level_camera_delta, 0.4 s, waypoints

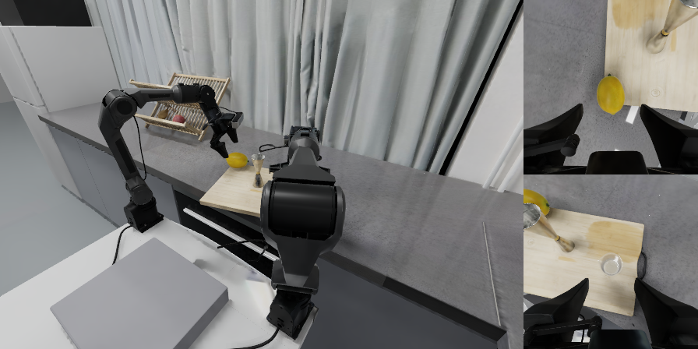R 107 388 607, 7 84 54, 99 0 -13, 75. L -121 390 854, 34 94 10, -28 20 -94, 94. Camera 499, 0 51 86, 100 0 0

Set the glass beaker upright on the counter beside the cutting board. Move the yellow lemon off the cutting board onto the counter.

R505548538502500500499 L519557508500486499499
